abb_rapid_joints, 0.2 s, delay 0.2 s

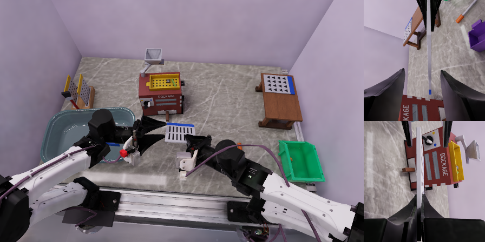R joints 57 50 28 6 -2 -60, 195 -36 208, 48 84 -26, 55 -5 83, 4. L joints -26 60 24 27 62 67, 212 52 212, 4 -100 -7, -52 4 -85, 44. Camera -104 -37 849, 49 3 -87, 7 -100 1
T_ROB_R: MoveAbsJ [57.3,49.9,28.2,6.4,-1.9,-59.8], vmax, fine, tool0;
T_ROB_R: g_MoveTo 3.9;
T_ROB_L: MoveAbsJ [-25.6,60.5,24.2,26.9,61.7,66.7], vmax, fine, tool0;
T_ROB_L: g_MoveTo 44.4;

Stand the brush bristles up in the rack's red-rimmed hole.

T_ROB_R: g_MoveTo 0.0;
T_ROB_L: MoveAbsJ [-29.1,63.6,24.4,29.1,58.3,65.3], vmax, fine, tool0;
